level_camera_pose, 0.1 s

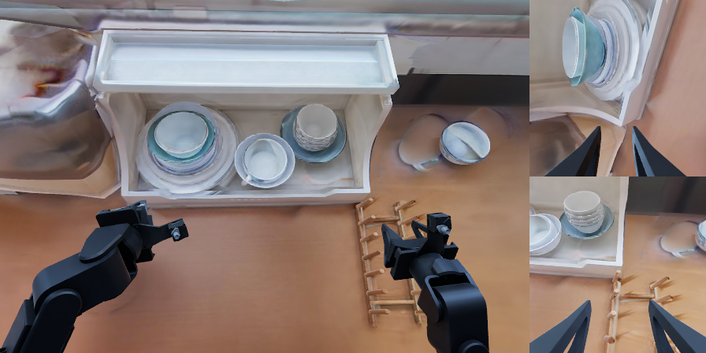R 290 605 149, -10 57 81, 99 0 12, 57. L -198 613 178, 4 69 72, 21 70 -68, 30. Camera 782, 5 92 38, 100 -5 0
R572651287490557581599500512057 L451653294504569572521570432030

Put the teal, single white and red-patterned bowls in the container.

R572651287490557581599500512058 L450649295504567574522572434030
